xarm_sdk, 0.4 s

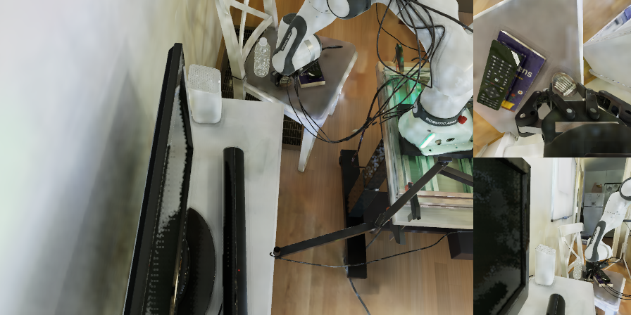R 395 -388 -110, 0 0 -100, 68 74 0, 63. Camera 520 712 1296, 3 -46 -89, -100 -7 1
arm.set_servo_cartesian([395.3, -387.7, -109.6, -180.0, 0.4, 137.4])
arm.set_gripper_position(614)

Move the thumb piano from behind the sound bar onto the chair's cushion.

arm.set_servo_cartesian([395.0, -387.0, -124.9, -180.6, -0.8, 136.6])
arm.set_gripper_position(226)
